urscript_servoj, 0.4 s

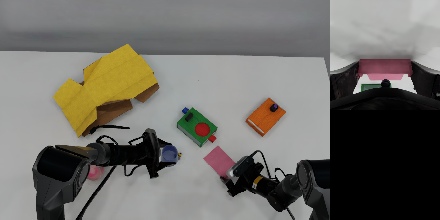R joints -1 124 -21 -33 -45 -6, 280 -192 19, 48 42 -77, -67 75 0, 74. L joints -19 126 -50 73 -50 -22, 315 26 95, 18 -84 -50, 98 22 -1, 55. Camera 37 43 1065, 41 0 -91, 2 -100 1
servoj([-0.0092, 2.1713, -0.3625, -0.5803, -0.7917, -0.0963]) # right
rq_move(66) # right
servoj([-0.3298, 2.1968, -0.8687, 1.2825, -0.8790, -0.3923]) # left
rq_move(114) # left

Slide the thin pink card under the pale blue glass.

servoj([-0.0076, 2.1713, -0.3625, -0.5785, -0.7917, -0.0963]) # right
rq_move(171) # right
servoj([-0.3789, 2.2453, -0.9535, 1.2468, -0.8477, -0.4314]) # left
rq_move(220) # left
